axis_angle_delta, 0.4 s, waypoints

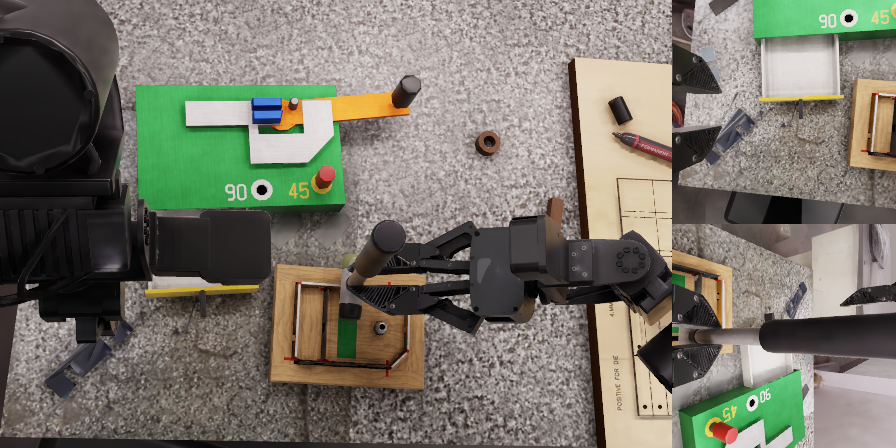R 325 -63 82, -22 81 -55, 97 25 -1, 14. L 228 158 127, 1 0 -100, -94 -34 0, 30. Camera 142 55 866, 28 -9 -96, 30 -94 18

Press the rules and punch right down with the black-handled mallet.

right position: -2.9 4.6 -0.1; rotation: -0.22 -0.60 0.77 1.0; gripper: 0.1
left position: -0.1 0.0 -0.1; rotation: -0.98 0.14 -0.15 0.8; gripper: 3.0
